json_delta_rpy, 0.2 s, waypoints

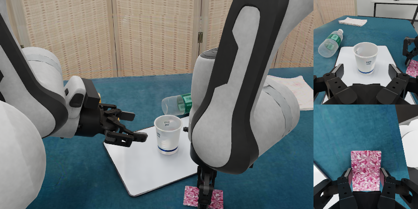R 272 -94 16, 0 0 -100, -96 27 0, 50. L 417 44 102, 27 -88 -40, -96 -29 0, 85. Camera -158 51 522, 85 -8 -53, -9 -100 0

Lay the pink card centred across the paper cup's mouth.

{"right": {"position": {"x": 1.5, "y": -0.5, "z": 60.4}, "rotation": {"roll": -0.1, "pitch": -0.1, "yaw": 0.3}, "grip": 0.12}, "left": {"position": {"x": 0.0, "y": 0.1, "z": 0.0}, "rotation": {"roll": 0.1, "pitch": 0.1, "yaw": 0.0}}}
